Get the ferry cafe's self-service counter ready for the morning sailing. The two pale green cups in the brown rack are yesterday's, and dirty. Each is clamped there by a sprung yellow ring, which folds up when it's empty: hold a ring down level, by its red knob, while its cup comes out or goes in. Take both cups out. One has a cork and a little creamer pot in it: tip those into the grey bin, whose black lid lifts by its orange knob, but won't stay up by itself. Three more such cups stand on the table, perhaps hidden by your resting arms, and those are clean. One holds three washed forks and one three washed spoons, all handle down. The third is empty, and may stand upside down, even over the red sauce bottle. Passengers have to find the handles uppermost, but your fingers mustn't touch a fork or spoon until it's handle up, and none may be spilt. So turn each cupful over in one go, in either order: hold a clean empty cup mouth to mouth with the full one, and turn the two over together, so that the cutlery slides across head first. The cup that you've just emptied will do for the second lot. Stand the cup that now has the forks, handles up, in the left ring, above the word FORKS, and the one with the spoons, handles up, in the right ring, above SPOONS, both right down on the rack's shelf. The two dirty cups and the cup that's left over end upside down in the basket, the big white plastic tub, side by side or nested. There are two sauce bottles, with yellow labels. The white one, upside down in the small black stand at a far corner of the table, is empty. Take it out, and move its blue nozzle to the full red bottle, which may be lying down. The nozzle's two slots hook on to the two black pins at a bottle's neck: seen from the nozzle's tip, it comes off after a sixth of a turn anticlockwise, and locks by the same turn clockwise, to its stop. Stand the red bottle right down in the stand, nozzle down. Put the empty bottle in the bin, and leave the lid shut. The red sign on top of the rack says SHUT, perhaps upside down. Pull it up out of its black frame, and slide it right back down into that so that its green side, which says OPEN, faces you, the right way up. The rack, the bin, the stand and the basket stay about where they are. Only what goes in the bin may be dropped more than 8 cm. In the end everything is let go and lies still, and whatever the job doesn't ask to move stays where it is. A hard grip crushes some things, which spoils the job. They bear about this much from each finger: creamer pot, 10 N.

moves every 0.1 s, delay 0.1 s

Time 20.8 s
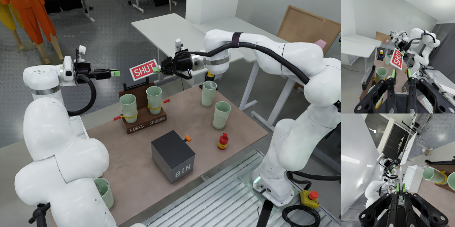C546 R479638461403517480507591542007e631605401 L444634450595513530533460414034e433621323

R493503514483500494493 L499514504503492502500
R493502513483500494493 L500513503503492502500
R492501512483501494493 L501515504503493502500
R492501513483501494493 L501515505503493502500
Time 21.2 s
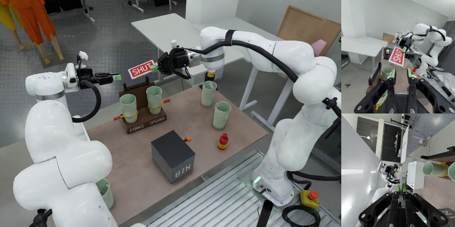C546 R476640467405520476517598513007e623606404 L443641452589515542545466417034e437617318

R492501513483501494493 L501514505503492502500
R493501514483500494493 L500514505503492502500
R493500513483500493493 L501514504503492502500
R493500514483501493493 L501514505503492502500
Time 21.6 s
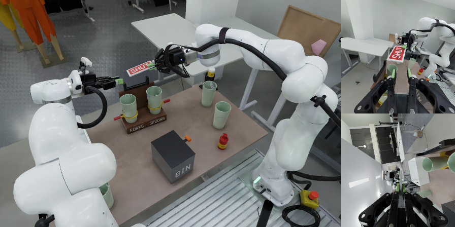C546 R472641473407522472526596487007e616608408 L443647455584516552555471421034e441614314

R492499513483501494493 L501514504503492503500
R492500513483501494493 L501514504503492503500
R493500514483500494493 L500514505503492502500
R493499514483501494493 L500515505503492502500
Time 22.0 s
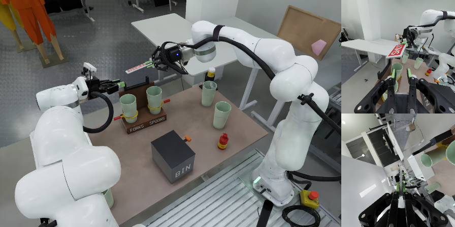C546 R469641478408523468534586463007e609610412 L443654457576518562565477427034e444612312

R493498513482501494493 L500514504504493502500
R492499513483501494493 L500513504504493502500
R492499514483500495493 L499514504503492502500
R492500515483501495493 L498514505503492502500
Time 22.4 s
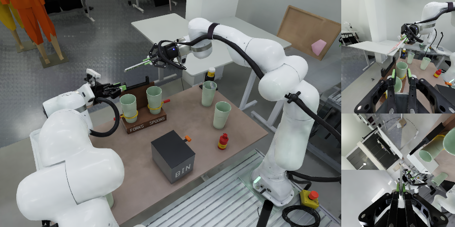C546 R465641484409522464541570441007e603614416 L442660459569517571573483434034e446611310

R493500514482501494493 L498513504503492502500
R493501513482501494493 L497514504503492502500
R493502513483500495493 L498514504503492502500
R493505513483501495493 L498512505503492502500
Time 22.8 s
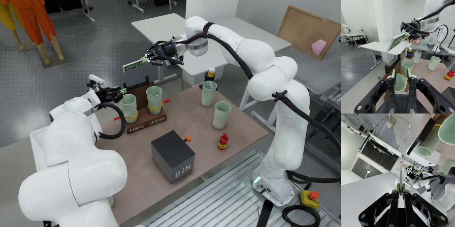C546 R463642489411521461544551426007e597618421 L441665461561517578579488441034e448610309

R493506512482501494493 L496513505503492502500
R495508509483501494493 L496513504504492503500
R497510508483501495493 L496514504504492503500
R498512506482501495493 L496514504503492502500
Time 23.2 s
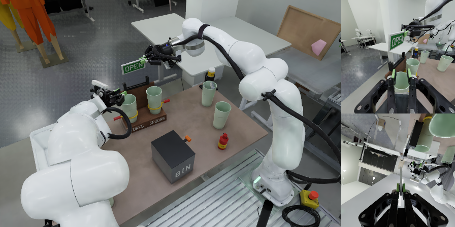C546 R460647493412518457546522414007e592623427 L440672463550515586587495451034e449610309

R499511503484501495493 L496512505503493502500
R500506502490500497493 L497508504502496501500
R501504501495500499493 L498505503501497500500
R501504501497500500493 L497504502501497500500
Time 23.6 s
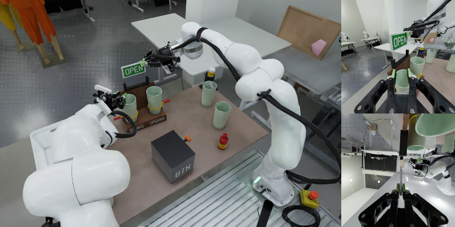C546 R459651494412516455546506412007e590626429 L438675464543514589590498456034e449610310

R501507501497500500493 L498505502501497501500
R501506501497500500493 L499505502501498501500
R501505501497500500493 L498504502501498500500
R501505501497500499493 L498504502501497500500
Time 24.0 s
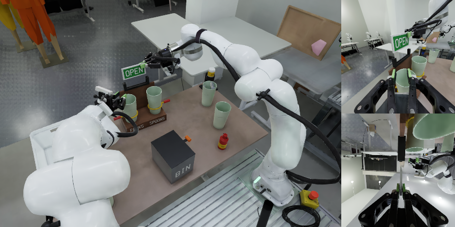C546 R459654494412515455546503411007e590626430 L438677464541513590591499459034e449611311

R501504500 L499504501
R502501500
R502499500
R502499500
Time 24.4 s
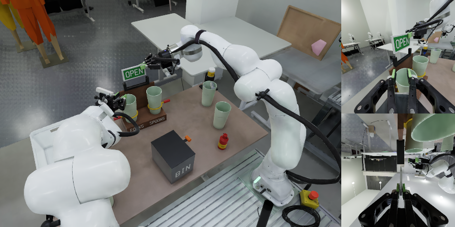C546 R459655494412515454546500411007e590627430 L438678465539513591592500461034e449611311

R502499500
R502499500
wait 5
R500505501
R500510502500500501493
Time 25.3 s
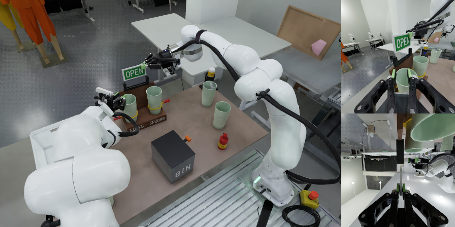C546 R459655494412515454546500411007e590627430 L437678465539512591592500461034e449611311

R500508502
R499506502
R499504501
R499507501
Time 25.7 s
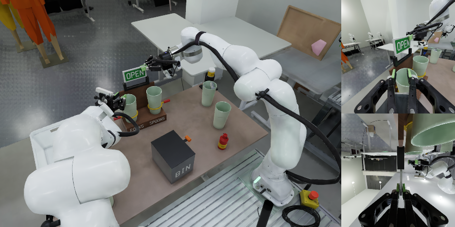C546 R460659495412514454546501411007e590627431 L437678465539512591592500461034e449611311

R499505501
R499504501
R499506500
R499508500
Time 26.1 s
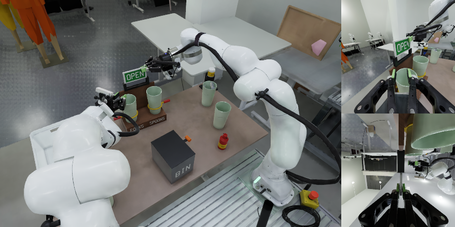C546 R460660495412514454546501411007e589628431 L437678465539512591592500461034e449611311

R499507500
hold
hold
hold
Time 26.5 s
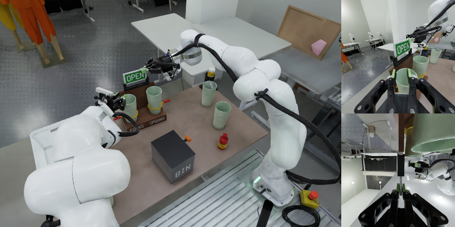C546 R460662495412514454546501411007e589628431 L437678465539512591592500461034e449611311

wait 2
R500503500
R500507500
R500509500
R500507500
R500506500
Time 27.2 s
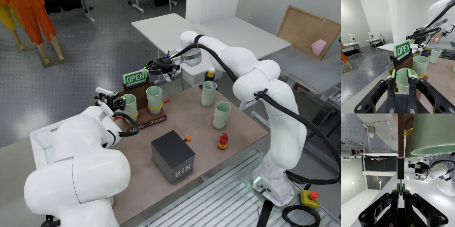C546 R460664495412514454546500411007e589628432 L437678465539512591592500461034e449611311

R500508500
R500508500
R500505500
hold
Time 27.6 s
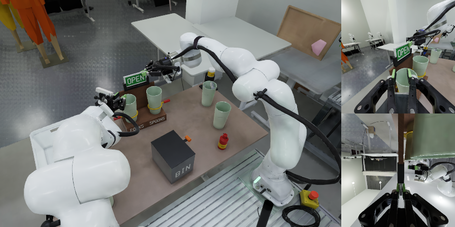C546 R460667495412514454546500411007e588629432 L437678465539512591592500461034e449611311

hold
hold
R500500500500500500540 L500500501501500500540
R500500500500500500540 L500500501501500500540
R500500500500500500540 L500500500500500500540
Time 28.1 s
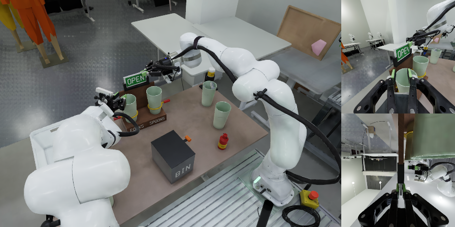C546 R459667495412514454546501411012e588629432 L437678465539512592592500461041e449611311

R500500501500500500540 L500499500500500500539
R500500501500500500540 L500499500500500500530
R500500500500500500540 L501500500500500500522
R499501500500500500540 L500500500500500500514
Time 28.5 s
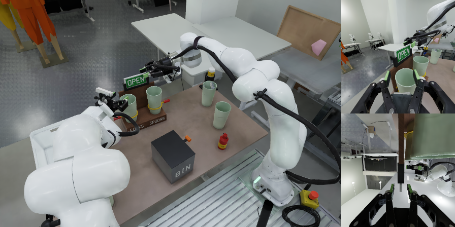C546 R460667495412514454546501411049e589629432 L437678465539512592592500461077e449611311

R500501500500500500534 L500500499500500500506
R500500501500500500526
R500500500500500500518
R500500500500500500510
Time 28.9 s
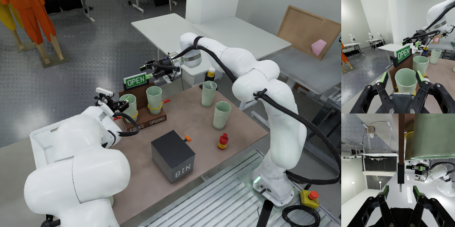C546 R459667495412514454546501411081e588629432 L437678465538512592592500461084e449611311

hold
hold
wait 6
R512498506 L494500489495498495500
R524496512 L488501478491495490500
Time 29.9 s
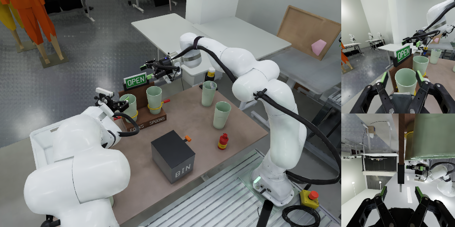C546 R460667495412514454546501411083e589629432 L437678464538512592592498462084e450610310

R533494515502499501500 L486500471489495489500
R532494513503498502500 L489500473490495488500
R529496508508494504500 L488502475490496488500
R531495506513491506500 L487501473490495489500
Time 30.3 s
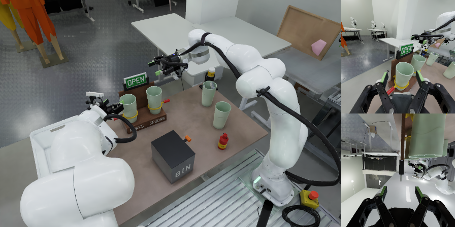C546 R474664501413514452549508413083e594627434 L431679452533520592592474472084e454607301

R532493504515490507500 L488501472489496488500
R531493501515490508500 L489500472489496488500
R531495496514490508500 L489501473490496488500
R532495495514491508500 L488501473490495488500
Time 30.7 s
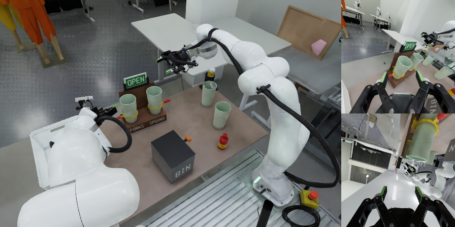C546 R486662502418515444557530424083e597626437 L426679442531528591588456483084e458606294

R533495494514491509500 L491501472490496488500
R533496493514491509500 L490501472490496489500
R533498493513491510500 L490501472490496488500
R533498493513492510500 L491501472489497488500
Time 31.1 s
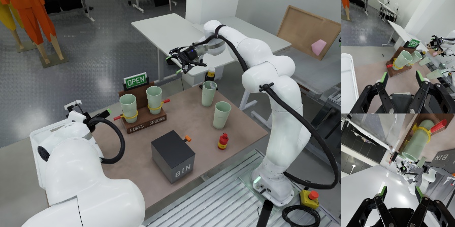C546 R501659500425516436561556443083e602624437 L420680429531536588578437499084e462605285

R533499491513492510500 L491500472489497488500
R533500491514492510500 L490500471490496488500
R533502491513492511500 L492502471490496489500
R533504492513492511500 L493502471490497489500
